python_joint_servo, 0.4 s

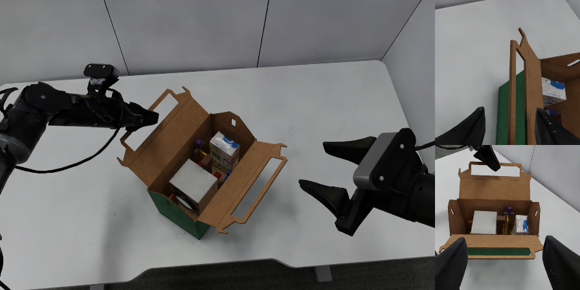R joints 3 50 -71 40 71 -49, 191 -168 404, 57 65 -51, 78 -63 6, 60. L joints -5 98 -80 -48 56 40, 397 116 237, 31 -67 -68, -54 -71 45, 39. Camera 12 -15 845, 45 -2 -89, -5 -100 0
right.servo_j([0.049, 0.878, -1.231, 0.704, 1.247, -0.848])
right.gripper.move(0.060)
left.servo_j([-0.089, 1.712, -1.396, -0.829, 0.976, 0.697])
left.gripper.move(0.039)

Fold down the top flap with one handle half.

left.servo_j([-0.095, 1.701, -1.391, -0.830, 0.966, 0.701])
left.gripper.move(0.040)
